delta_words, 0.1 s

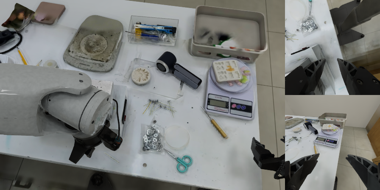R 343 669 210, -9 59 80, 100 4 8, 79. L -122 646 200, -4 100 3, -46 1 -89, 32. Camera 770, 0 89 47, 100 0 0

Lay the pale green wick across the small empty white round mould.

L right 6 down 12 near 4 cw 2 tipleft 1 close 1
